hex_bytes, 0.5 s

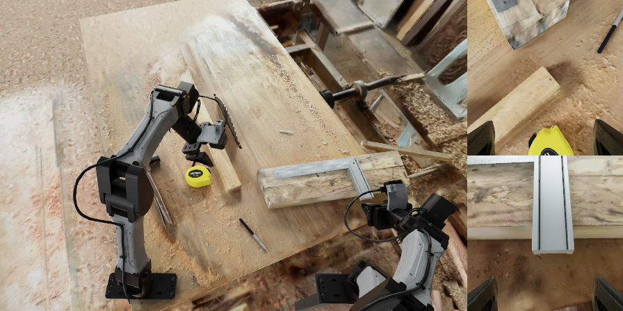R 433 803 323, -11 71 70, 99 1 15, 69. L -62 718 455, 55 82 -16, -30 2 -95, 69. Camera 908, 0 85 53, 100 0 0

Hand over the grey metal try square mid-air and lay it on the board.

8007FE8027FE7F580B49E800800800800800800483
